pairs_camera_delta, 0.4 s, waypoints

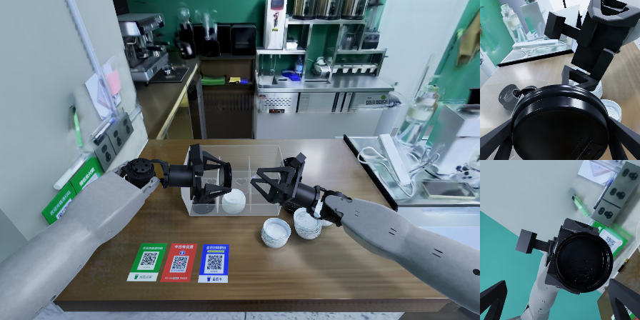R 47 46 610, -93 -37 0, -15 36 92, 89. L -40 46 633, 95 5 30, 15 78 -60, 80. Base. Camera 635, 0 -81 -58

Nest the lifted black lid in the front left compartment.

R: position x=+26 y=+13 z=-3 rotation rx=-0.4 ry=+0.5 rz=-0.5 grip=+1 | L: position x=-34 y=-29 z=+27 rotation rx=-1.1 ry=-7.9 rz=+8.5 grip=-5 | base forward=+0 left=+0 turn_left=+0.0
